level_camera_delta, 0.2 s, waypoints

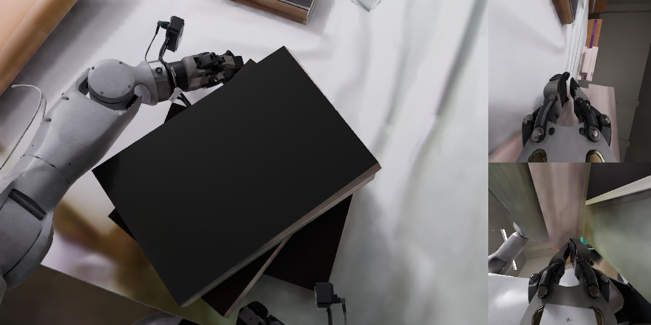R 0 793 -52, -78 21 59, 17 98 -12, 0. L -13 798 410, 89 27 37, 25 -96 11, 0. Camera 877, 0 97 25, 100 0 0

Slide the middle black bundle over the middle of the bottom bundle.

R493500509500500500500 L505500501
